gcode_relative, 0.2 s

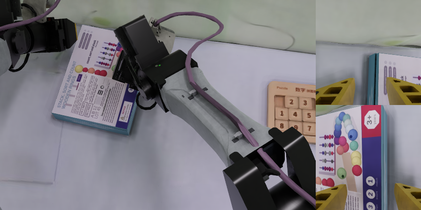R 402 78 71, 42 27 -87, -10 -93 -34, 51. L 480 252 74, 59 -30 -75, -4 -94 34, 34. Camera 56 -2 817, 35 4 -94, 11 -99 0

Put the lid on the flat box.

T1 G91 G1 X0.0 Y0.0 Z0.0 A0.0 B0.0 C0.0 S51.8
T2 G91 G1 X-16.2 Y-5.3 Z0.8 A-0.2 B3.1 C-2.0 S33.5
